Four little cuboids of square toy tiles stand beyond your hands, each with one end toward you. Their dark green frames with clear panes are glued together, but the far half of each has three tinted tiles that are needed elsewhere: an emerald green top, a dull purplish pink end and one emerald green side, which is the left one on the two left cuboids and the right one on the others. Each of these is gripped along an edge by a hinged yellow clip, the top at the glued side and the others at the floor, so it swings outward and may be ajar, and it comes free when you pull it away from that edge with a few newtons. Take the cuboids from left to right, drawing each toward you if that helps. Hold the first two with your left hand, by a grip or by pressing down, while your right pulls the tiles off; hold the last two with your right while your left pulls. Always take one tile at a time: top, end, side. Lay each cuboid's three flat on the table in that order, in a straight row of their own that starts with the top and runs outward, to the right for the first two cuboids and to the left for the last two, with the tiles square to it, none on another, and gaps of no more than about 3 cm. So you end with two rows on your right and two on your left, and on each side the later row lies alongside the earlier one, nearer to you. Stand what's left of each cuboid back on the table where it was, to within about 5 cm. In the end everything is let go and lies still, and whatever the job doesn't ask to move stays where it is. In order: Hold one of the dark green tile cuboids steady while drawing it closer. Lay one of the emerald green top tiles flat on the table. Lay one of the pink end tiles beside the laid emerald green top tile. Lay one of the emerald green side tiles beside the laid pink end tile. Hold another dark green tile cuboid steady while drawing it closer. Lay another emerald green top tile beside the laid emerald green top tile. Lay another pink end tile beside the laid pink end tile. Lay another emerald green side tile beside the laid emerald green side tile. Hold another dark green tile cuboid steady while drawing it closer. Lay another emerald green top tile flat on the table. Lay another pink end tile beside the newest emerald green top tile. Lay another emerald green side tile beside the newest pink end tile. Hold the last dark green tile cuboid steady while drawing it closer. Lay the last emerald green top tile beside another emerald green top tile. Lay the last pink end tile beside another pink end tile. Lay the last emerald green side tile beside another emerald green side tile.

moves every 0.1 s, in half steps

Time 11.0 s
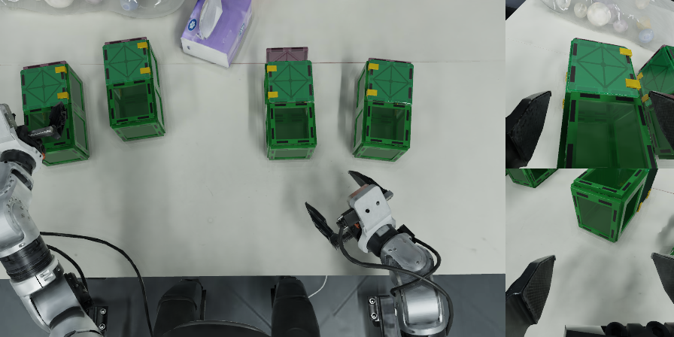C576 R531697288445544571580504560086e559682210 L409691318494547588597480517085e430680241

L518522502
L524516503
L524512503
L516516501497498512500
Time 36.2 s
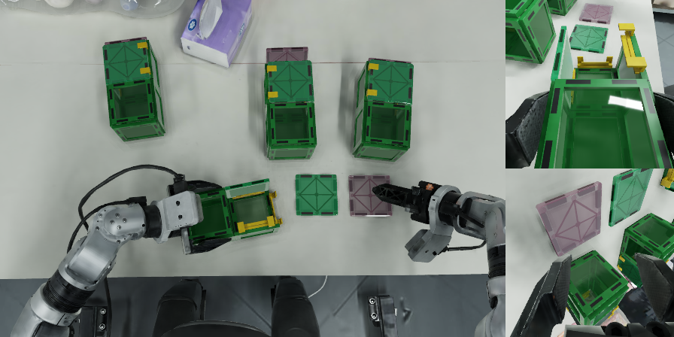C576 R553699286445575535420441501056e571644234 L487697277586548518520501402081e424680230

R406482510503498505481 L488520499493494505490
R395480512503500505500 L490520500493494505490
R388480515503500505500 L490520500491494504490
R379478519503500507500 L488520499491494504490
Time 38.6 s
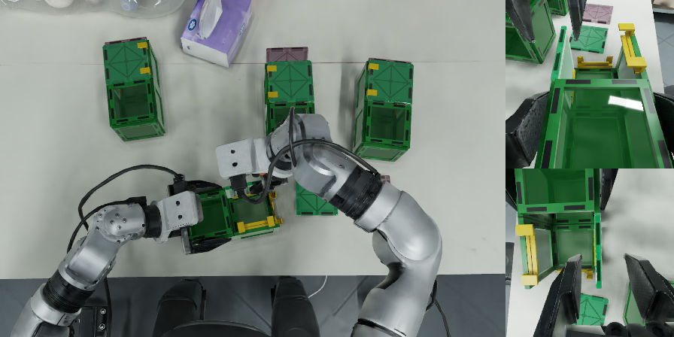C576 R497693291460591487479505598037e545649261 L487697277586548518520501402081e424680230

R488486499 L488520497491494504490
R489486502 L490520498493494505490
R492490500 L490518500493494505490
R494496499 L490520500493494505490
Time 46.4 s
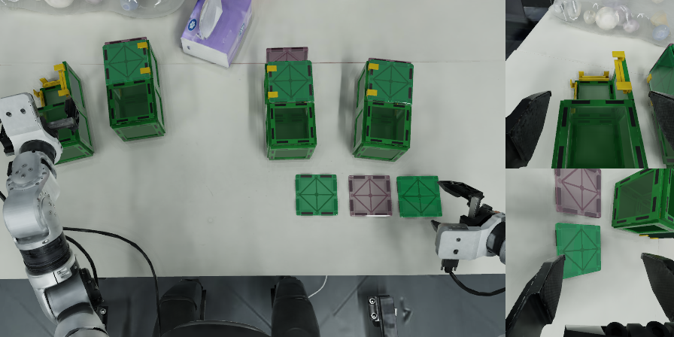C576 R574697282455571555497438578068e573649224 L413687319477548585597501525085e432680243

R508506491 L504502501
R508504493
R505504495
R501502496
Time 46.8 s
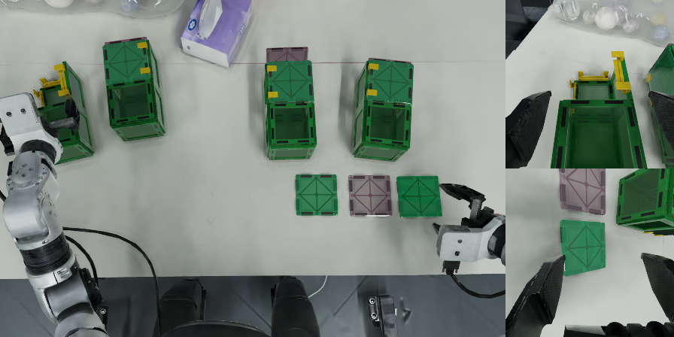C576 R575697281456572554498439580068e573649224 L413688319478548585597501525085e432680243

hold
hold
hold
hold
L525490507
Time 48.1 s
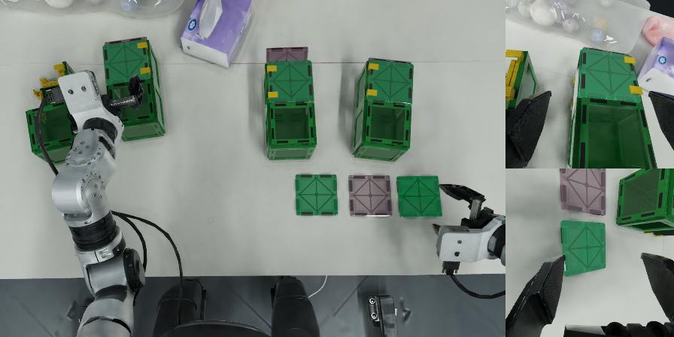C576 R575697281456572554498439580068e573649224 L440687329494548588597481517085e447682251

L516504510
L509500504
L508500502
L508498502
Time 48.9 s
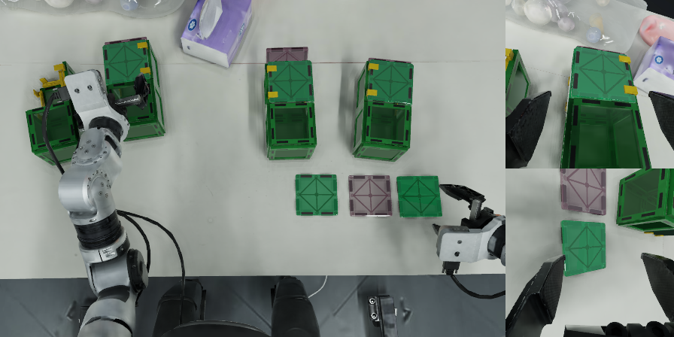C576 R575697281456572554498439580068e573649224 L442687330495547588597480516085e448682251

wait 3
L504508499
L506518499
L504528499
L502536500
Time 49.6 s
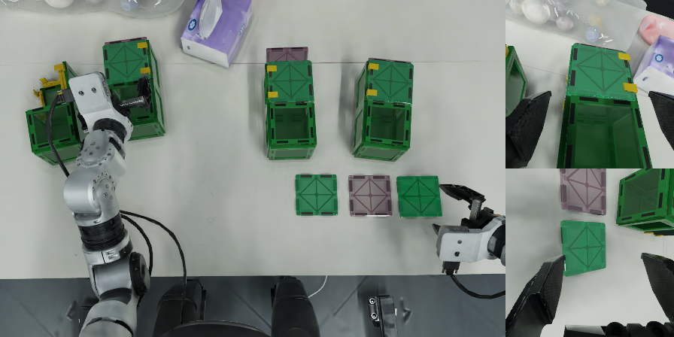C576 R575697281456572554498439580068e573649224 L443690330495546589597480516085e449683250

L512532501
L520524502
L522518503
L520518502
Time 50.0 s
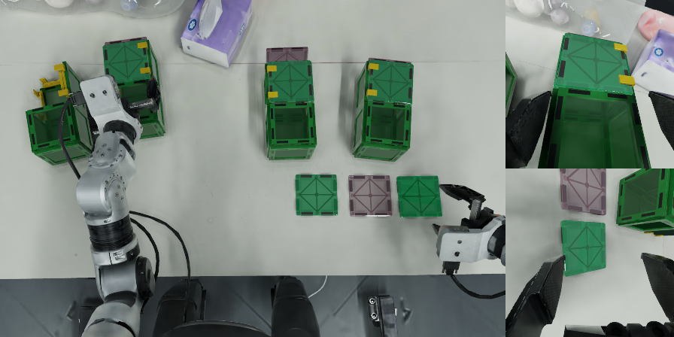C576 R575697281456572554498439580068e573649224 L446693330494546589597480516085e451684249

L515520499496500509500
L511524498494502519500
L505526497492502529500
L499528496490502535500
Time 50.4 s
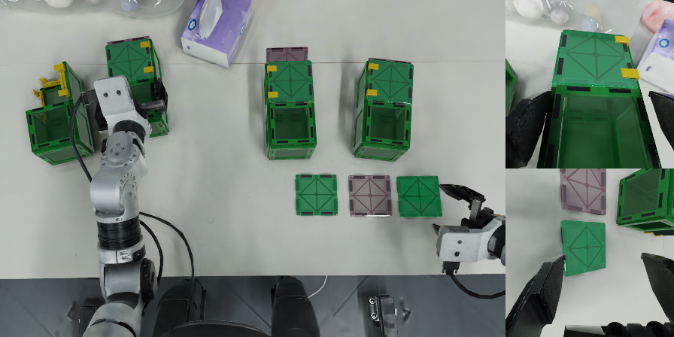C576 R575697281456572554498439580068e573649224 L448695331489546588598492516085e452684249

L499522496493502525500
L499516496495500513500
L497510497497498503481
L497510497498498502481
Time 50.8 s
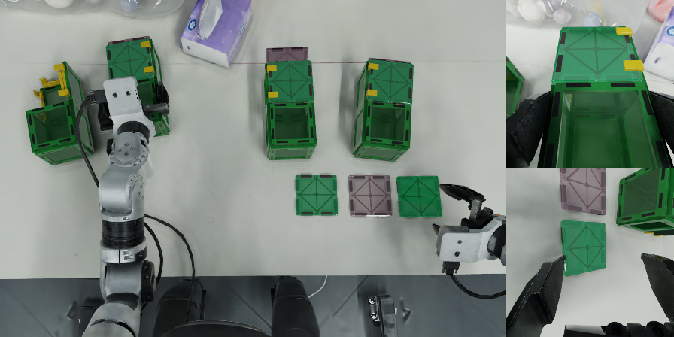C576 R575697281456572554498439580068e573649224 L448696331486547587599501516082e452684249

L498510498498500500485
L498508498498500500485
L499508496496500499485
L499490496
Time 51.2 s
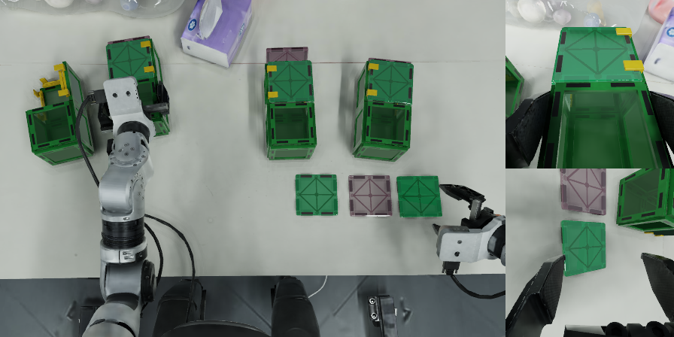C576 R575697281456572554498439580068e573649224 L448696331486547587599501516082e452684249

L499472496
L500474498
L499476504
L498476508508500500490
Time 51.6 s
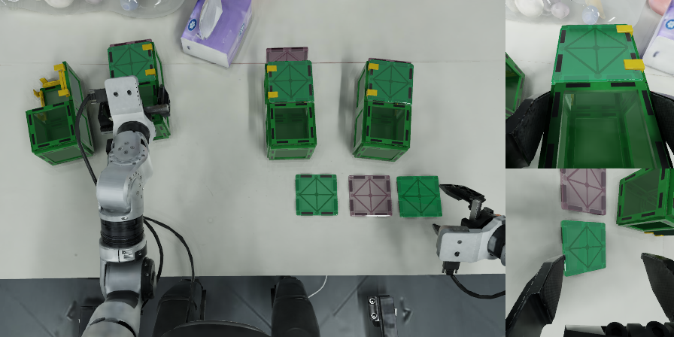C576 R575697281456572554498439580068e573649224 L448696329486551585599502515082e452684250

L498478508508500500490
L498478508508500500490
L498478508508500500490
L499480506506500499490
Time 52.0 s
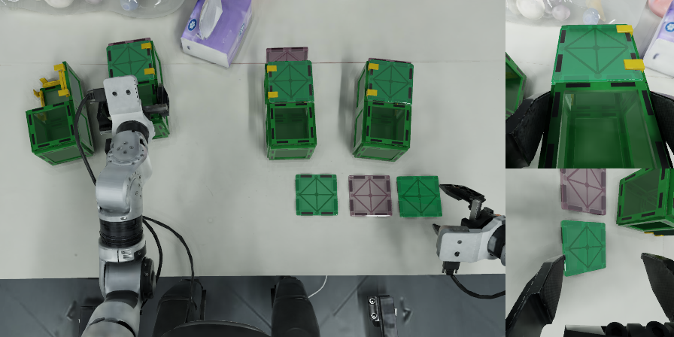C576 R575697281456572554498439580068e573649224 L448695329486550586599502515082e451684250

L501484506
L501490504
L500496502
hold
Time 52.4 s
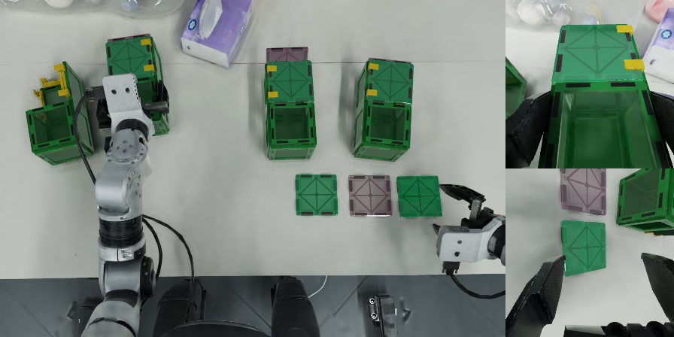C576 R575697281456572554498439580068e573649224 L448693330487548586599501514082e451684250

hold
L514494485500514500490
L528488467500528500490
L554482438500552502490
L575482418498568502490
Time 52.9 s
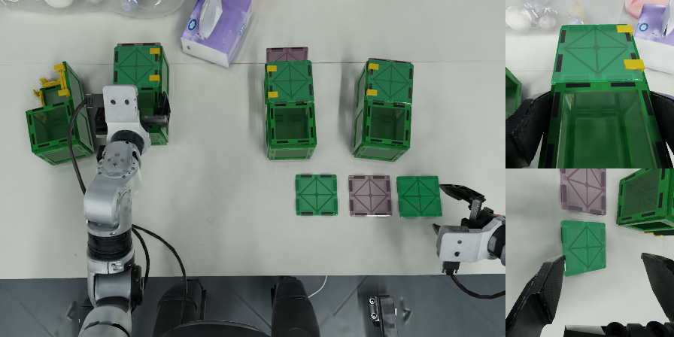C576 R575697281456572554498439580068e573649224 L452691324503548588600503496082e446685246

R486494507494498501512 L593482403496580499490
R470490514487496501512 L591484399496582499490
R444480523479492504507 L593494393494584499490
R427478523472490506500 L587500390494582499490
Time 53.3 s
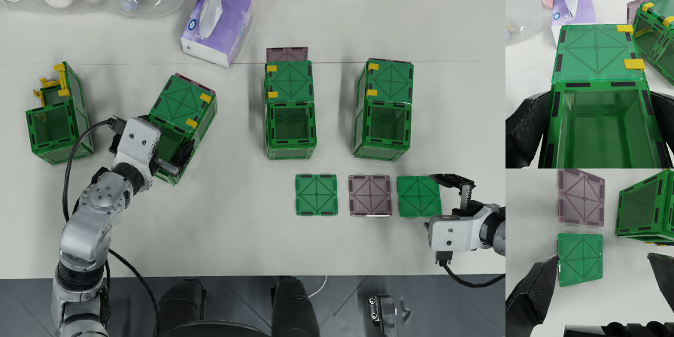C576 R569695284454576546495447584079e573646225 L466688307543550575585504448082e434683240

R414480520468490507500 L581502389495582497490
R407484513464490506500 L577498390497582495490
R403486506462488506500 L571506390497580495490
R398486500462488506500 L568514392495578497490
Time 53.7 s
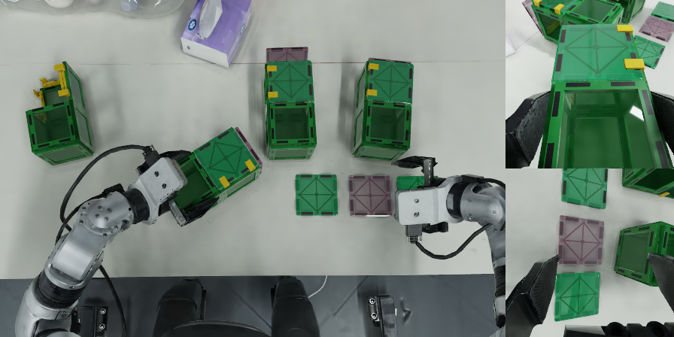C576 R554692287450583526490465593080e572644229 L480688287575551543549502413082e425679234

R395488494462486506500 L553526415497564497490
R392486489460486506500 L537536441496550499490
R383484485456484505500 L519536469498528500490
R375480483454484506500 L506530483496512501490
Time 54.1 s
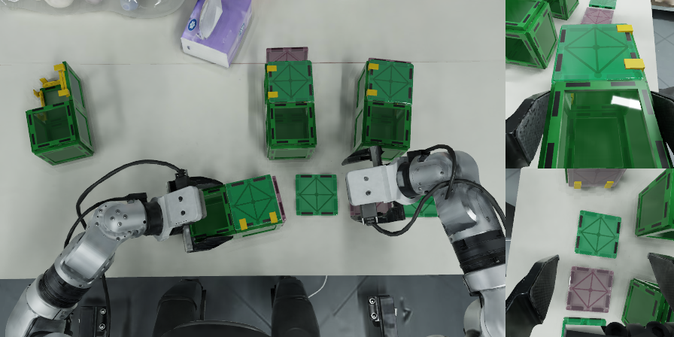C576 R534690286446584501482488598080e569646238 L488692277585550518520501402082e423677234

R371480482464488505500 L499524496
R369478482477494501500 L494528501
R375484481490498500500 L484534507496492499490
R381490482 L476538509494488499490
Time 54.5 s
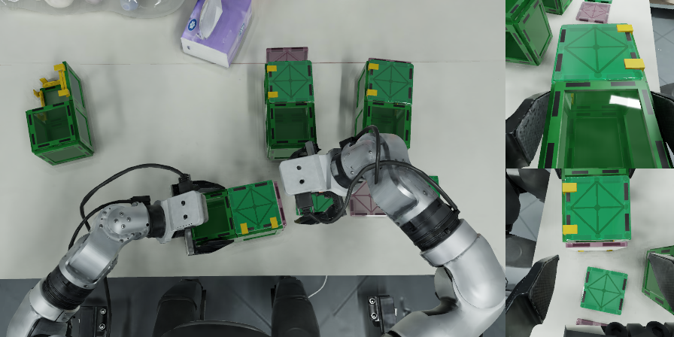C576 R511688283444582487479501598080e562647249 L488696276585550516518501402082e423678232

R405496486 L478528508494488499490
R421498489 L480524508493488503490
R454498494 L480524508493488505490
R476494497 L480524508493488505490
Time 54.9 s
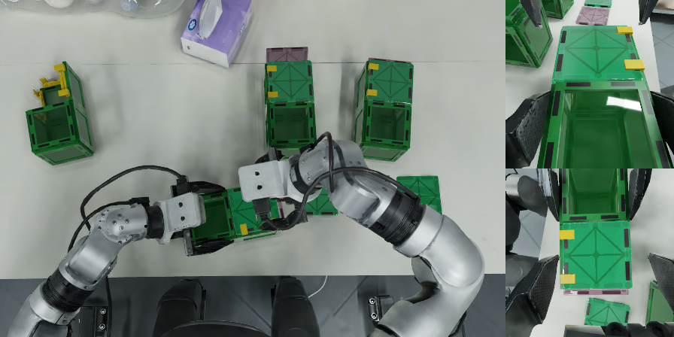C576 R500689281445582487480502598080e557648254 L488696276587547517518501402082e423679231

R490490500 L480524508492488507490
R490490500504496501500 L480524508490490506490
R490490500504496501500 L480524508490490506490
R492492500 L480524508492488507490
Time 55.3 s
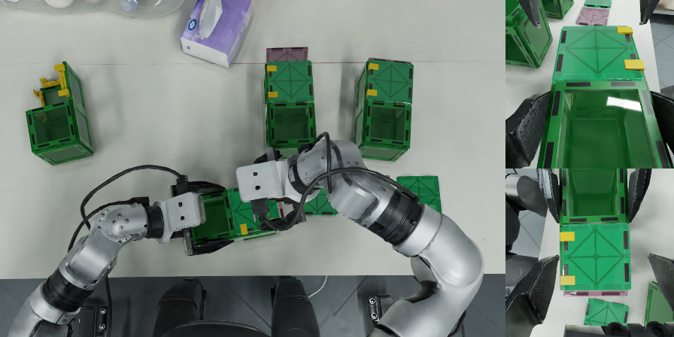C576 R499688281445583487479502598080e557648254 L488696276587547516518501402082e423679231

R494494501 L480524506492488507490
R496496501 L480524506492488507490
R498496502 L480524508492488507490
L480524508492488507490
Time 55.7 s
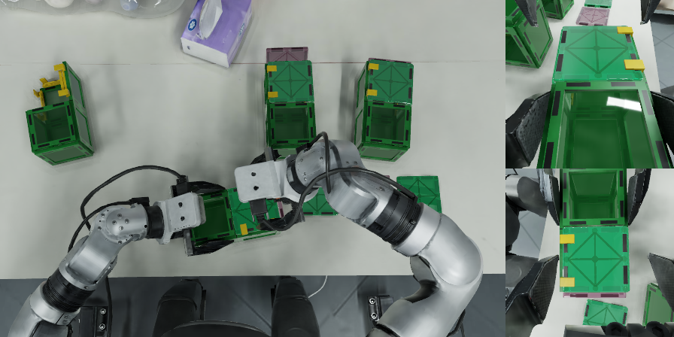C576 R499688281445582487479501598080e556648255 L488696276587547517518501402082e423679231

L480524506490490506490
L480524508490490506490
L480524506490488506490
L480524506492488507490
L480524506492488507490
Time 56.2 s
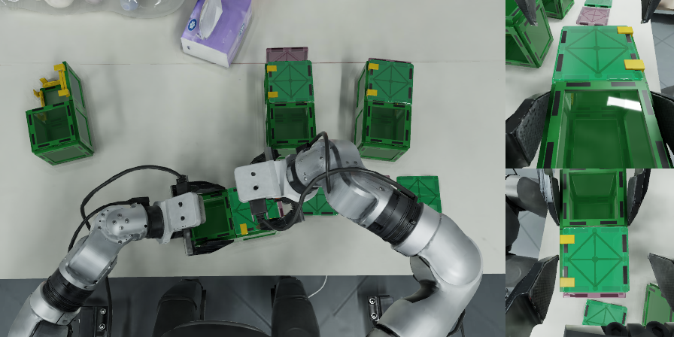C576 R499687281445582487479501598080e556648255 L488696276587547517518501402082e423679231

L480524506492490507490
R501516494502502500500 L480524506490490506490
R504532491504504501500 L480524506490490506490
R504536489 L480524506490490506490
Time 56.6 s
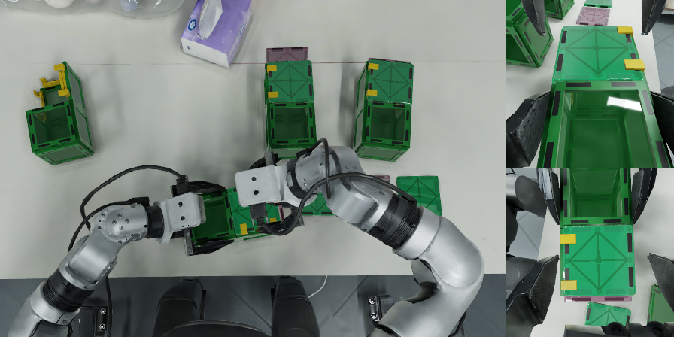C576 R499690280444582489480500598080e557649254 L488696276587547517518501402082e423679231

R503528495 L480524506492490507490
R502524498 L480524506492490507490
R502528498 L480524506492490507490
R502520498 L480524506492490507490
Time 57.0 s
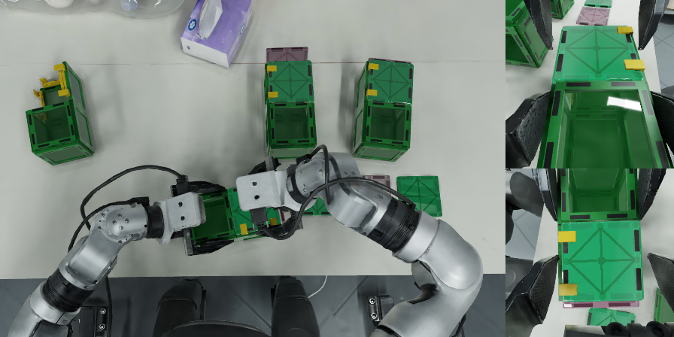C576 R499694280444582490480499598080e558651253 L488696276587547517518501402082e423679231

R502512498 L480524506490488506490
R502508498500498498481 L480524506490488506490
R502508498500498498481 L480524506490490506490
R502508498500500498489 L480524506492490507490
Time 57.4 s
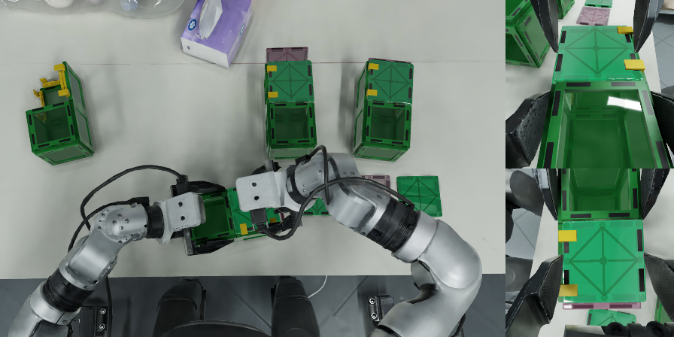C576 R499694280444582489479499598070e558652253 L488696276587547517519501402082e423679231

R502508500500500498491 L480524506490490506490
R502506500500500498491 L480524506492490507490
R504506501500500498491 L480524506492490507490
R501502506504502499490 L480524506492490507490
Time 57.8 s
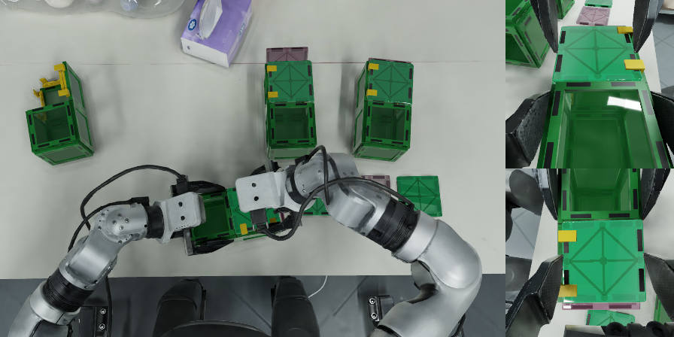C576 R499694280444582489479498598070e557652253 L488696276587547517519501402082e423679231

R499498514510502502490 L480524506490490506490
R498498528510502500490 L480524506492490507490
R495496540508502500490 L480524506492490507490
R497498544 L480524506492490507490
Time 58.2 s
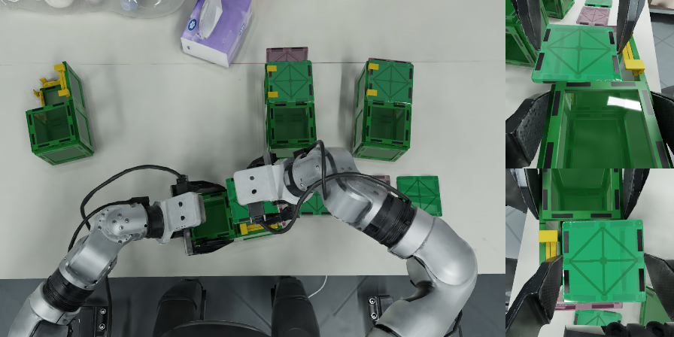C576 R498694285444583494480494598070e556652254 L488696276587547517518501402082e423679231

R497496534 L480524506492490507490
R497496524 L480524506490490506490
R498478518 L480524506490490506490
R499460514 L480524506490490506490
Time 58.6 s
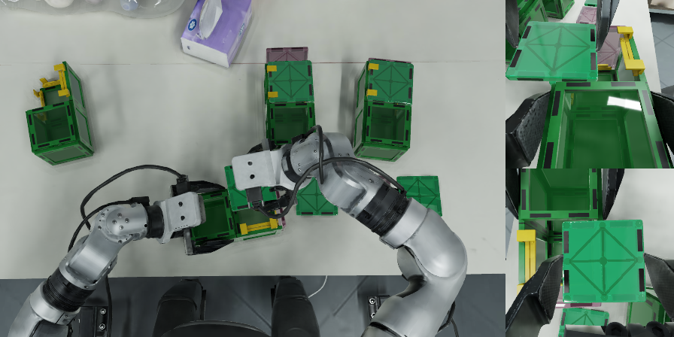C576 R497693289444583494480493598070e553651256 L488696276587547517518501402082e423679231

R498466508 L480524506492488507490
R498480502 L480524506493488505490
R496490499 L480524506492490507490
R496490499 L480524506490490506490
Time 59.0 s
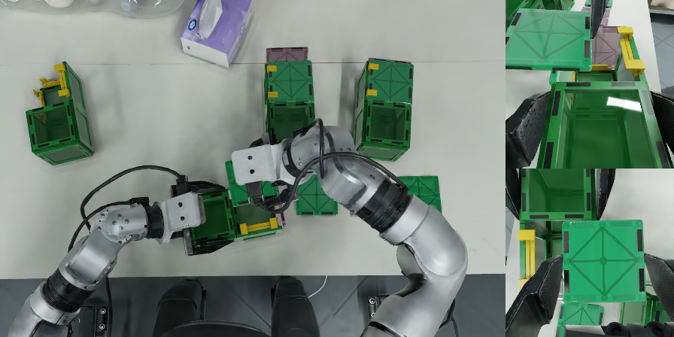C576 R498691290445583495480493598070e553650257 L488696276587547517518501402081e423679231

R496490499 L480524506490490506490
R496490499 L480524506490490506490
R498492500 L480524506490490506490
R498494500 L480524506490490506490
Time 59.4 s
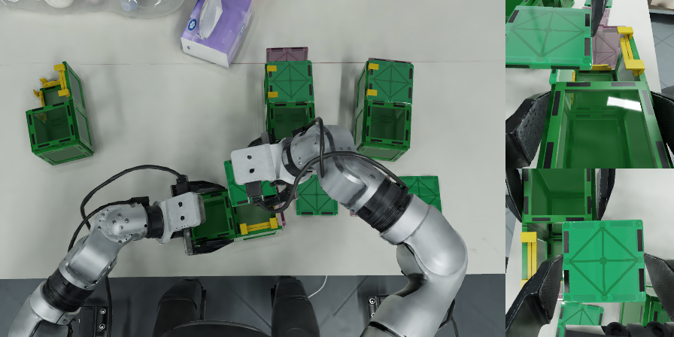C576 R497690290444583494480493598070e553649257 L488696276587547517518501402081e423679231

L480524506490490506490
L480524506490488506490
L480524506490488506490
L480524506492488507490
R534490495498504502490 L480524506490490506490
R566482488496506501490 L480524506490490506490
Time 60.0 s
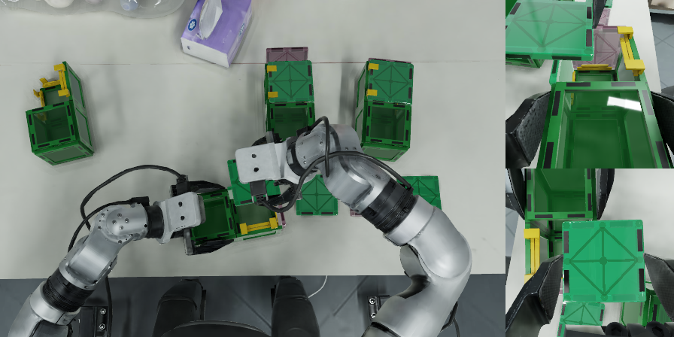C576 R501688290444583495482494598070e555649255 L488696276587547517518501402081e423679231

R605488468496510501490 L480524506490490506490
R622500449493508503490 L481524504490490506490
R607542429493510503490 L481524504490490506490
R575574418495506505490 L480524506490490506490
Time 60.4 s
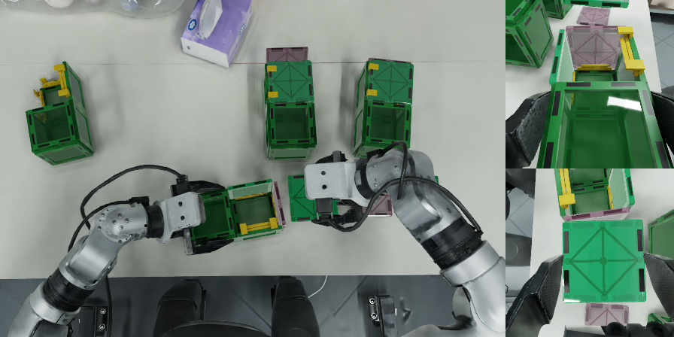C576 R524692281444583497493499600070e568647240 L488696276587547517518501402081e423679231

R537594416497506503490 L480524506490490506490
R515596421499506504490 L481524504490490506490
R501584431497504503490 L481524504492488507490
R504570442498504502490 L481524504492488507490
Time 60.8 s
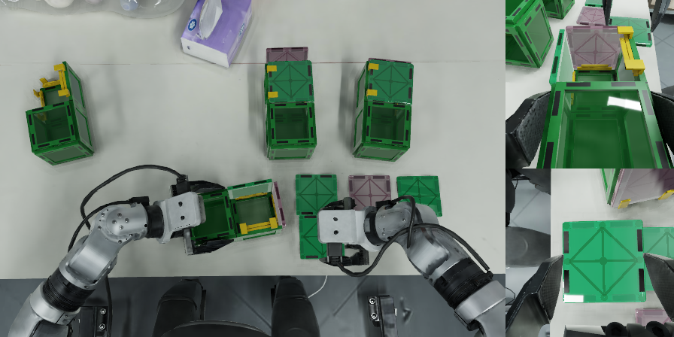C576 R527707268442582498498501600070e572649231 L488696276587547517519501402081e423679231

R505546460 L480524506490490506490
R504532470 L480524506490490506490
R502522480 L480524506490490506490
R502522482 L483522504493490505490
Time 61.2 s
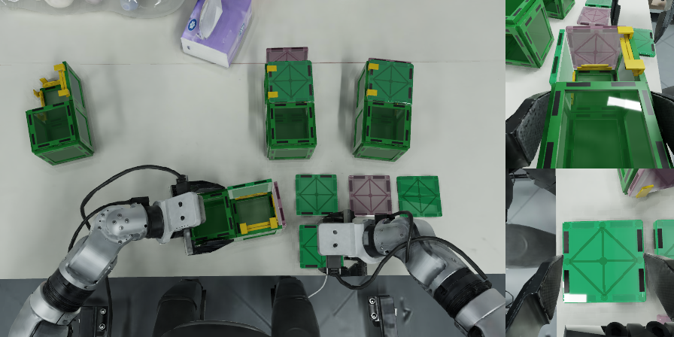C576 R528711266442581500499499600070e572649229 L488696276587547517519501402081e423679231

R501518484 L483522504493490505490
R501516486 L483522504492490507490
R503512486494500499514 L483522504492492507490
R503512486494500499512 L483522504492492507490
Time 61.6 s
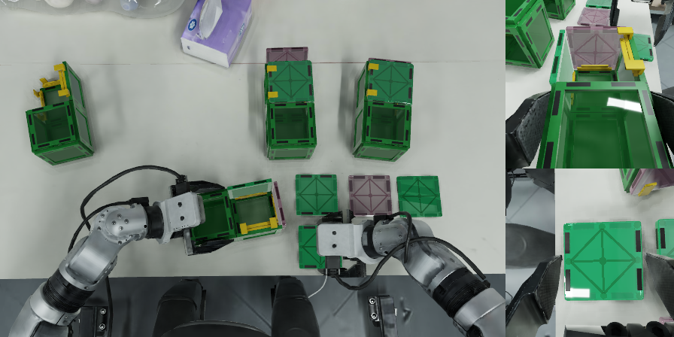C576 R528712266442582500499499600073e572650229 L488696276587546518519501402081e424679231

R503510484494500499508 L483522504492492507490
R503510486 L483522504492492507490
R501508488 L483522504492492507490
R502506492 L483522504492492507490
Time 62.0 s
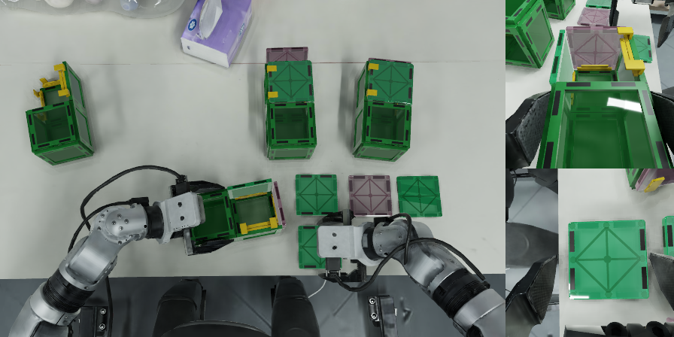C576 R528713264442582499499501600081e572650229 L488696276587546518519501402081e424679231

R501496494 L483522504492492507490
R501488496 L483522504492492507490
R498474498 L483522504492492507490
R498462502 L483520504492492507490
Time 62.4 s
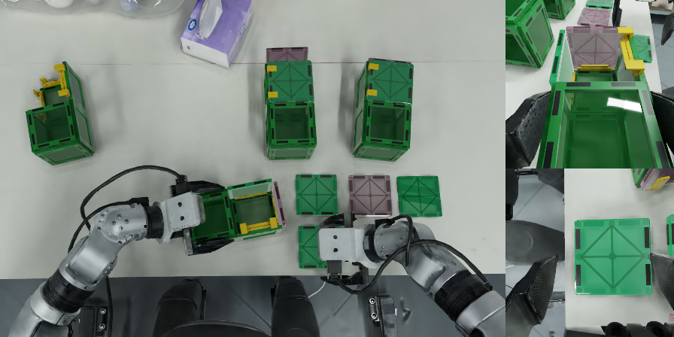C576 R529712263444583498498502600081e573649228 L488696276587546517519501402081e424679231

R497468503 L483522504492492507490
R495482503 L483522504492492507490
R497492503 L483522504492492507490
R499494504 L483520504492492507490
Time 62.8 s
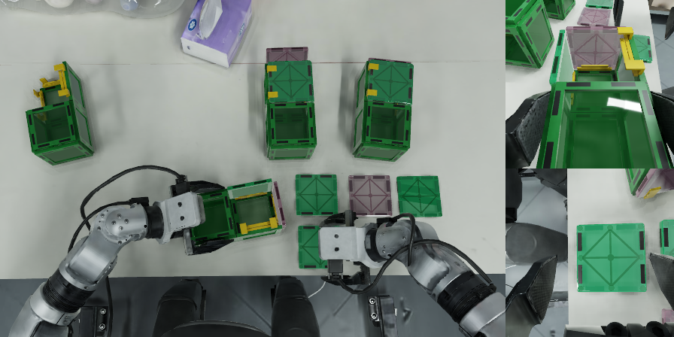C576 R528709263443582498498502600081e573647228 L488696276587546517519501402081e424679231

R499494506 L483520504492492507490
R499494506 L483522504492492507490
R499496504 L483522504492492507490
L483522504492492507490
L483522504492492507490
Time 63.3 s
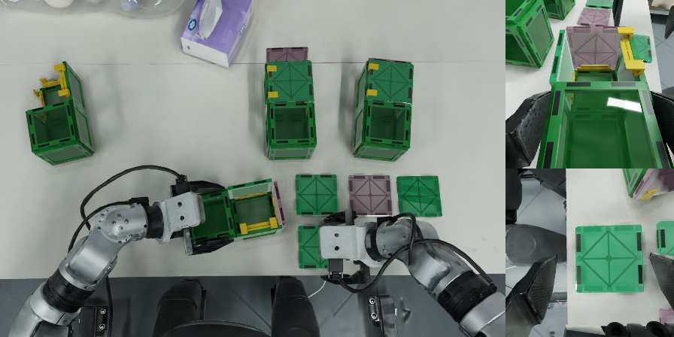C576 R528709264443582498499502600081e573647228 L488696276587546517519501402081e424679231

L483522504492492507490
R498492508507486495500 L483520504492492507490
R499484516515472489500 L483520504492492507490
R499474524525452481460 L483522504492492507490
R498470526528440475460 L483522504492490507490
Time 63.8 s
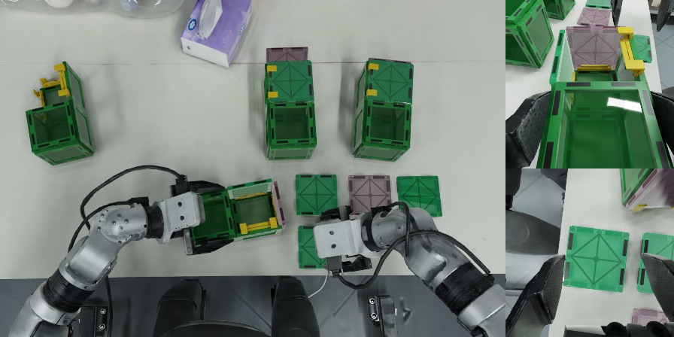C576 R527704267448586496480493598058e572646230 L488696276587546517519501402081e424679231

R498468528530432474469 L483522504492492507490
R500468531533432472489 L483522504492492507490
R499468533533432472500 L483522504492490507490
R497466534535432473500 L483522504492492507490
